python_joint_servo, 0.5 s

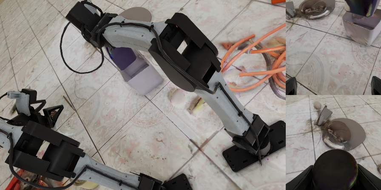R joints 30 106 105 -22 24 10, 508 51 336, 93 7 -37, 8 -100 0, 48. L joints 47 107 114 -87 57 93, 351 335 297, 68 -51 -53, -68 -70 -21, 84. Camera -225 -83 708, 67 18 -72, -29 -83 -48
right.servo_j([0.521, 1.850, 1.825, -0.392, 0.413, 0.177])
right.gripper.move(0.048)
left.servo_j([0.817, 1.871, 1.981, -1.512, 1.003, 1.619])
left.gripper.move(0.084)

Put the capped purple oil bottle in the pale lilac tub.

right.servo_j([0.510, 1.809, 1.628, -0.171, 0.388, 0.169])
right.gripper.move(0.020)
